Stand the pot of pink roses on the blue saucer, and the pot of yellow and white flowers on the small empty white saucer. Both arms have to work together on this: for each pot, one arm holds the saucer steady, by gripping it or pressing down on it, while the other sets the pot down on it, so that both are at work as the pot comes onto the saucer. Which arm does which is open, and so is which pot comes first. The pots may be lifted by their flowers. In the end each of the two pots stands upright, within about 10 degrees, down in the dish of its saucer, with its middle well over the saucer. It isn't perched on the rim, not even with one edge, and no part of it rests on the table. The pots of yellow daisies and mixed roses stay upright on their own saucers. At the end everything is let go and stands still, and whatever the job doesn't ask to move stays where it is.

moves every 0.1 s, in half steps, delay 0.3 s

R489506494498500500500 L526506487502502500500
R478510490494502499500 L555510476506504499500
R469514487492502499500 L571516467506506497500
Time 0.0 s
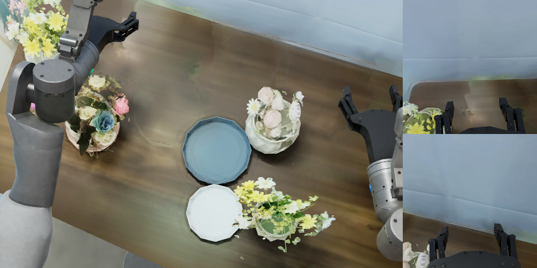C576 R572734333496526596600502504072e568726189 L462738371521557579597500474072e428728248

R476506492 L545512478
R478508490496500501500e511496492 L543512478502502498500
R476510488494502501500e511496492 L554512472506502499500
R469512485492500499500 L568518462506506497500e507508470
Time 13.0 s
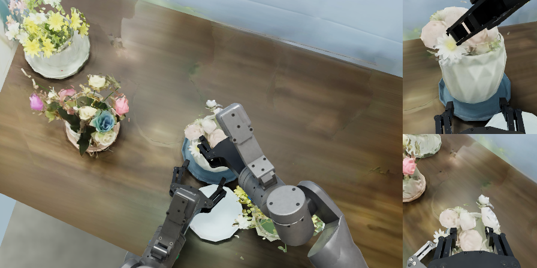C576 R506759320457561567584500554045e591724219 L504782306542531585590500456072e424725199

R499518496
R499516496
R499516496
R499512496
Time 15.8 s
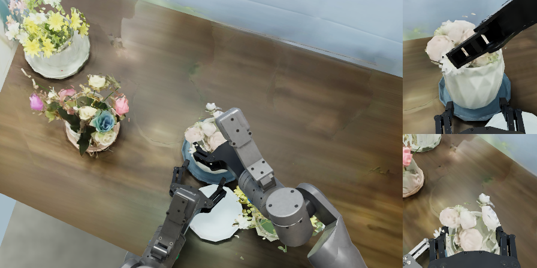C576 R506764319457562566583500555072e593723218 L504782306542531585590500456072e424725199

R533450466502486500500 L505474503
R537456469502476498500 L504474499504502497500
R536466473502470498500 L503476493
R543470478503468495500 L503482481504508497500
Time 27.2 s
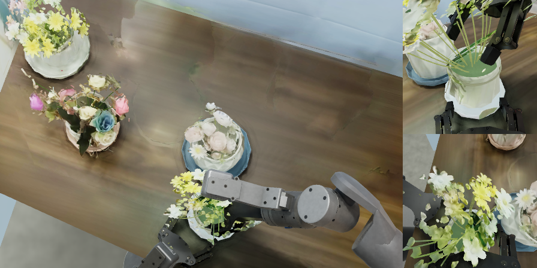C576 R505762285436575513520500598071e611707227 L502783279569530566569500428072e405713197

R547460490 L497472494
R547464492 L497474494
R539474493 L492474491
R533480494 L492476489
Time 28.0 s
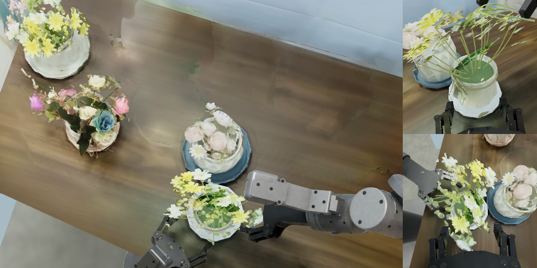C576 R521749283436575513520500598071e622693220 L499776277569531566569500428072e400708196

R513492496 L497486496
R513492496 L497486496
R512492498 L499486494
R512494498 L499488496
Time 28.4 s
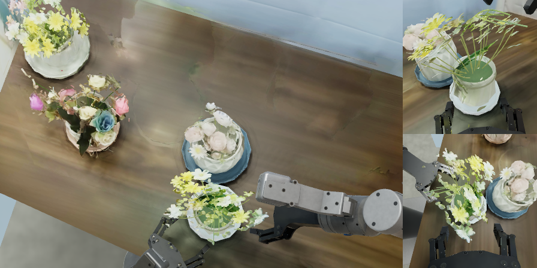C576 R524747282436575513520500598071e625689218 L498774275569531566569500428072e398705195

R506496499 L500490498
L502492502
L504492501
L504492501
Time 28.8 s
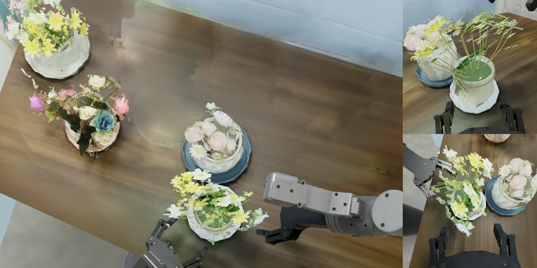C576 R527746282436575514520500598071e626686216 L497773274569531566569500428072e397704195

L504494501
L502496500
hold
hold
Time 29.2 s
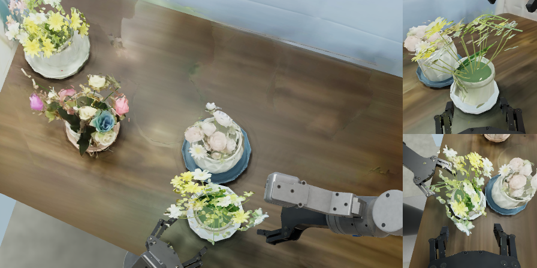C576 R527746281436575513520500598071e626686216 L497772275569531566569500428072e397704195

hold
hold
hold
hold
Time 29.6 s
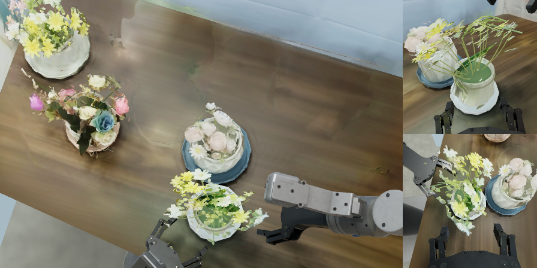C576 R527746281436575513520500598071e626686216 L497772275569530566569500428072e397704195

hold
hold
hold
hold
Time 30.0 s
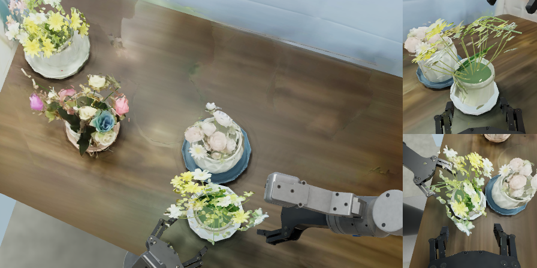C576 R527746281436575513520500598071e626686216 L497772275569530566569500428072e397704195

hold
hold
hold
hold
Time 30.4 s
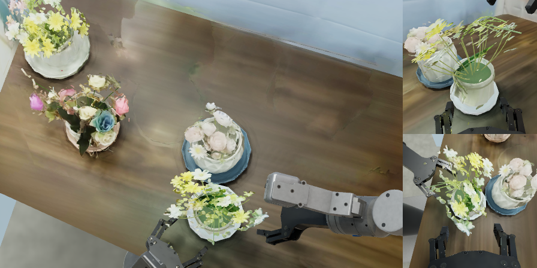C576 R527746281436575513520500598071e626686216 L497772274569530566569500428072e397704195

done
